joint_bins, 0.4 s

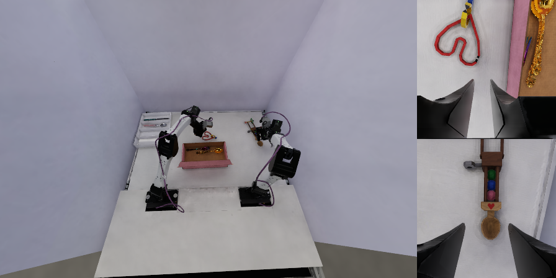R joints -20 94 60 -13 -17 -27, 400 -415 108, 71 6 -70, 18 -98 10, 63. L joints -25 136 125 -65 31 59, 432 43 91, -2 -55 -84, -100 -4 5, 22. Camera -167 16 957, 54 -3 -84, -3 -100 1

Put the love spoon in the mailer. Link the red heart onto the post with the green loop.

127 139 123 147 130 130 171 127 130 127 132 128 126 64
